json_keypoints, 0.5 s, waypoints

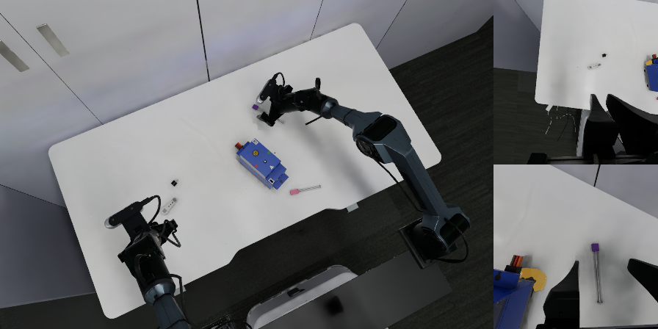R 563 -117 53, 43 30 -85, 58 -81 1, 84. L 298 352 271, 30 5 -95, 15 -99 0, 20. Camera 132 192 1229, 23 -13 -96, -43 -90 2
{"right": {"points": [511.3, -153.0, 155.3, 532.7, -74.5, 52.9, 593.4, -159.1, 53.6]}, "left": {"points": [262.2, 345.7, 385.2, 301.5, 331.7, 270.9, 295.4, 371.3, 271.0]}}

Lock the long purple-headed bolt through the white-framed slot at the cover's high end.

{"right": {"points": [512.8, -154.0, 155.0, 534.7, -75.0, 52.9, 595.6, -160.6, 53.7]}, "left": {"points": [262.0, 345.6, 385.0, 301.1, 332.0, 270.7, 295.1, 370.9, 270.8]}}
